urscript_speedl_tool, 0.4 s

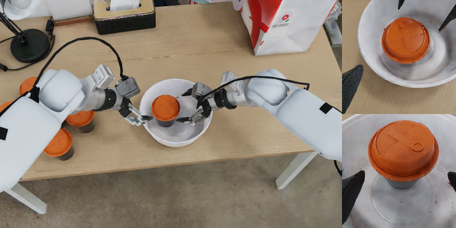R 27 907 477, -75 64 16, 20 0 98, 86. L -76 839 452, 57 76 30, 47 0 -88, 97. Camera 1004, 0 89 45, 100 0 0

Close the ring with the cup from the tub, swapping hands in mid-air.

speedl(in_tool([-0.027, 0.002, 0.118, 0.00, 0.00, 0.00]), a=5) # right
rq_move(33) # right
speedl(in_tool([0.000, 0.000, 0.000, 0.01, 0.00, 0.00]), a=5) # left
rq_move(1) # left
